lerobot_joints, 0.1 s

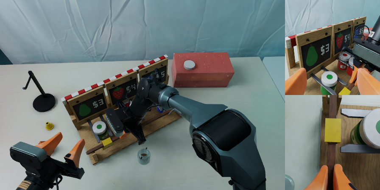R joints 30 123 -86 34 60 -105, 314 10 81, -17 43 -89, 89 46 5, 10. L joints -68 58 -9 -60 -49 32, 233 135 223, 90 -39 -18, -38 -92 10, 64. Camera -13 -46 746, 59 -3 -80, -5 -100 0
{"right_j1.pos": 29.8, "right_j2.pos": 122.6, "right_j3.pos": -86.4, "right_j4.pos": 33.9, "right_j5.pos": 59.5, "right_j6.pos": -104.7, "right_grip.pos": 10, "left_j1.pos": -67.8, "left_j2.pos": 58.5, "left_j3.pos": -9.3, "left_j4.pos": -60.0, "left_j5.pos": -49.4, "left_j6.pos": 31.7, "left_grip.pos": 64}

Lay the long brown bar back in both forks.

{"right_j1.pos": 29.8, "right_j2.pos": 123.5, "right_j3.pos": -86.0, "right_j4.pos": 34.4, "right_j5.pos": 58.6, "right_j6.pos": -105.6, "right_grip.pos": 0, "left_j1.pos": -67.8, "left_j2.pos": 58.5, "left_j3.pos": -9.3, "left_j4.pos": -60.0, "left_j5.pos": -49.4, "left_j6.pos": 31.7, "left_grip.pos": 65}
